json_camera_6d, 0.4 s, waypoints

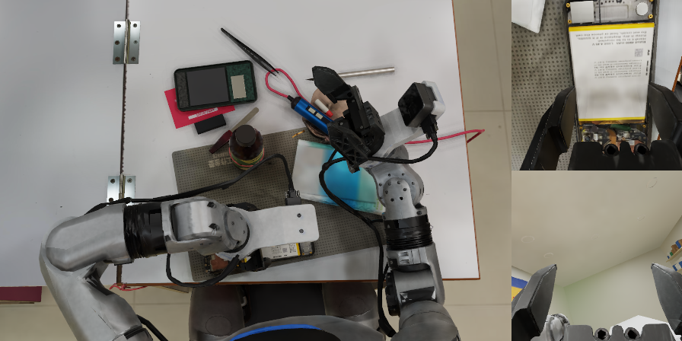R 81 -82 696, -56 -39 -73, -15 -82 56, 83. L 7 101 882, 32 16 93, 18 96 -23, 62. Camera 905, 0 -23 -97
{"right": {"position": [0.081, -0.082, 0.696], "rotation": [0.813, -0.423, -0.401, -0.151, -0.817, 0.556], "gripper": 0.083}, "left": {"position": [0.007, 0.101, 0.882], "rotation": [0.931, -0.239, -0.275, 0.180, 0.958, -0.225], "gripper": 0.062}}

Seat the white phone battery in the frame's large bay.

{"right": {"position": [0.082, -0.082, 0.695], "rotation": [0.813, -0.423, -0.400, -0.152, -0.817, 0.556], "gripper": 0.084}, "left": {"position": [0.006, 0.100, 0.882], "rotation": [0.932, -0.238, -0.274, 0.178, 0.958, -0.225], "gripper": 0.075}}
